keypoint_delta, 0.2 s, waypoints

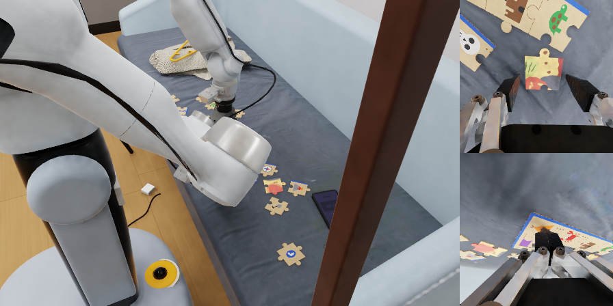R -15 812 824, 30 88 37, -78 1 63, 0. L -23 811 1012, 0 100 -1, -78 1 62, 66. Camera 823, -1 64 77, 100 1 0

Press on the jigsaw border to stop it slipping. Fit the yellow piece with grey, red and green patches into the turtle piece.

R500500500500500500500500500 L500500500503500497496500503
